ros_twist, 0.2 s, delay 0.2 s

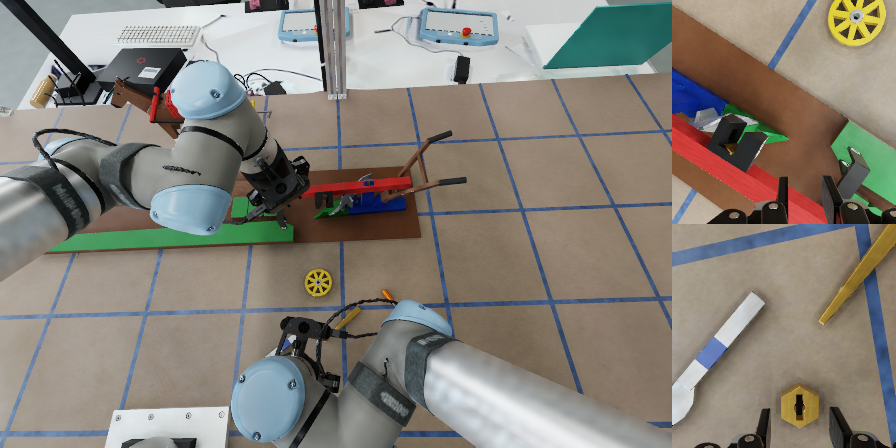R 178 76 41, 0 0 -100, -20 -98 0, 43. L 527 102 162, 9 -13 -99, -54 83 -16, 27. Camera 219 -14 696, 41 3 -91, -2 -100 -5

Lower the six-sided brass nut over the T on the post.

right_twist: {linear: {x: 0.003, y: 0.000, z: -0.015}, angular: {x: 0.00, y: 0.00, z: 0.00}}
right_gripper: {position: 0.043}
left_twist: {linear: {x: 0.000, y: 0.000, z: 0.000}, angular: {x: 0.00, y: 0.00, z: 0.00}}
left_gripper: {position: 0.027}
